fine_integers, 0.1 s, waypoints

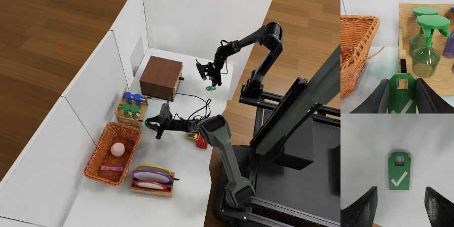R 218 -322 62, 0 0 -100, 53 -85 0, 47. L 476 61 86, 96 6 -26, 6 -100 1, 29. Camera 206 568 1107, 15 -50 -85, -96 -29 0
21797,-32196,6189,-30172,-8722,56,4721,47618,6130,8566,-24683,-841,-18856,2890

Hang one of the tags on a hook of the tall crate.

21798,-32190,6189,-30181,-8756,143,4770,47987,6024,8947,-24774,-787,-18814,0
